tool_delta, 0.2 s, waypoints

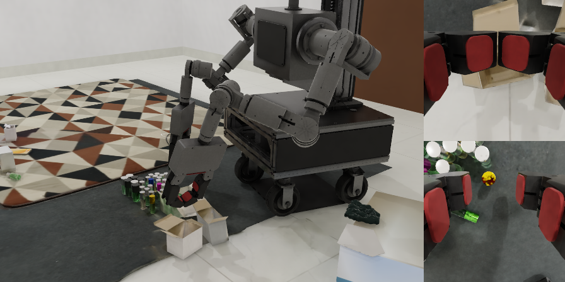R -154 831 1963, -13 99 2, 29 1 96, 74. L -117 786 1487, -31 92 22, 82 15 55, 1. Camera 947, 0 34 94, 100 0 0

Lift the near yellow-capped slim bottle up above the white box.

R495498520501501500511 L501500500499501501499
